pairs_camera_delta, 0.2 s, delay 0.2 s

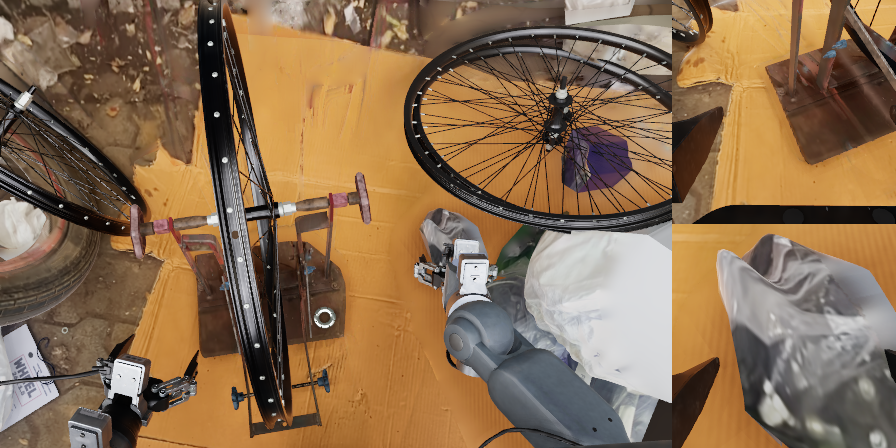R 216 61 1207, 3 -33 94, 100 3 -2, 101. L -257 181 969, 17 -53 83, 97 21 -7, 101. Camera 1187, 0 -36 -93

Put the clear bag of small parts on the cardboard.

R: position x=-14 y=+7 z=-1 rotation rx=-0.3 ry=-0.6 rz=-0.2
